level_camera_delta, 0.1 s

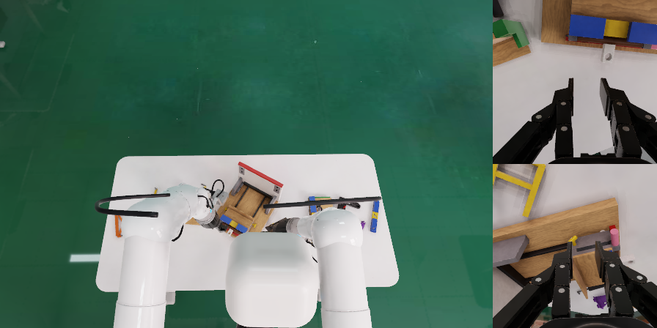R 93 1282 392, -35 91 23, -69 -8 -72, 24. L -94 1257 397, 10 99 11, 91 -5 -41, 28. Camera 1393, 1 88 47, 100 -1 0

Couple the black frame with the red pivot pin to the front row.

R538499511500513502507 L472477505501494495501
